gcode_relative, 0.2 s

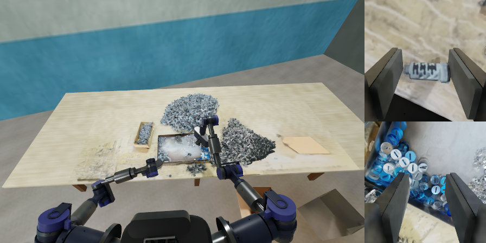R 634 -230 119, 1 0 -100, 85 53 1, 28. L 479 163 35, 23 12 -97, 44 -90 -1, 37. Camera -100 -60 1252, 67 -2 -75, -6 -100 -2

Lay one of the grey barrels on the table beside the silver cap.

T1 G91 G1 X0.0 Y0.0 Z0.0 A0.0 B0.0 C0.0 S27.5
T2 G91 G1 X0.2 Y-0.2 Z-5.6 A0.0 B0.0 C0.0 S33.8
